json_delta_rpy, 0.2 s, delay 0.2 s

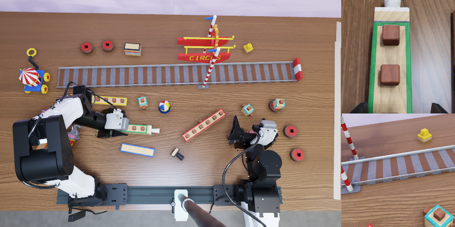R 235 -256 162, 97 -3 -24, -6 -99 -12, 96. L 234 169 45, -7 -71 -70, -100 8 2, 45. Camera 40 21 912, 28 -2 -96, 0 -100 2

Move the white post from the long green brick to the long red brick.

{"left": {"position": {"x": -0.2, "y": -5.1, "z": -4.8}, "grip": 0.46}}
